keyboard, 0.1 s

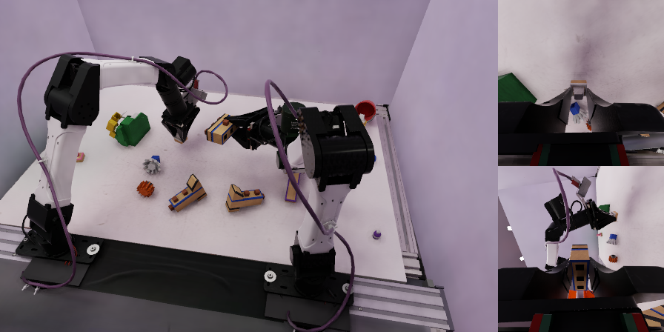R -46 537 693, -76 6 65, 0 100 -10, 31. L -219 674 807, 16 96 23, 84 -1 -55, 31. Camera 727, 0 71 70, 100 0 0

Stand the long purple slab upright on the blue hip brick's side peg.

R> x12 L> x11
